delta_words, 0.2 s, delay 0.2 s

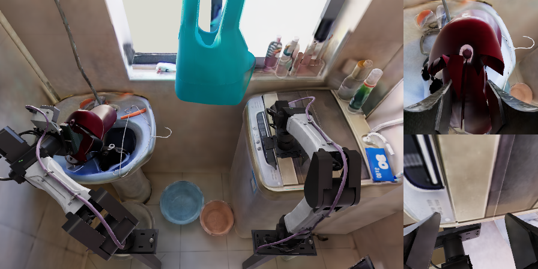R 330 776 410, 30 95 3, 95 -31 3, 87. L -408 636 433, 14 35 93, 99 -2 -14, 44. Camera 1664, 1 82 57, 100 -1 0

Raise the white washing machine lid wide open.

R right 11 down 13 near 7 tipnear 1 tipright 1 L right 0 close 44
